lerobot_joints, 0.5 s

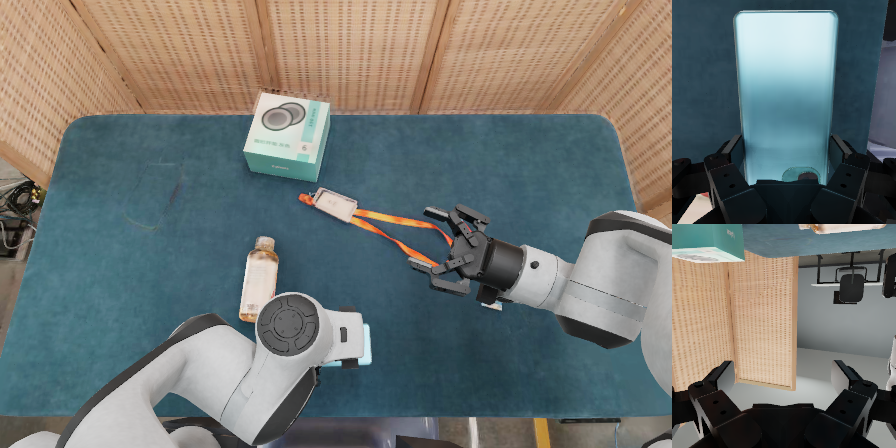R joints 3 3 -22 -154 87 87 -21, 410 -123 258, 27 96 1, -96 27 0, 85. L joints -20 -19 -29 -172 -24 156 11, 233 37 105, 2 -4 -100, -99 -14 -2, 72. Camera 162 -9 908, 36 4 -93, 10 -99 0
{"right_j1.pos": 2.8, "right_j2.pos": 2.5, "right_j3.pos": -21.9, "right_j4.pos": -153.9, "right_j5.pos": 87.2, "right_j6.pos": 87.4, "right_j7.pos": -21.3, "right_grip.pos": 100, "left_j1.pos": -20.3, "left_j2.pos": -19.1, "left_j3.pos": -28.8, "left_j4.pos": -172.3, "left_j5.pos": -23.8, "left_j6.pos": 156.2, "left_j7.pos": 10.6, "left_grip.pos": 84}

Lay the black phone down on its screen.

{"right_j1.pos": 2.9, "right_j2.pos": 2.9, "right_j3.pos": -21.9, "right_j4.pos": -154.0, "right_j5.pos": 88.5, "right_j6.pos": 88.3, "right_j7.pos": -21.9, "right_grip.pos": 100, "left_j1.pos": -7.3, "left_j2.pos": 1.0, "left_j3.pos": -35.3, "left_j4.pos": -170.4, "left_j5.pos": 3.6, "left_j6.pos": 171.5, "left_j7.pos": -8.3, "left_grip.pos": 37}
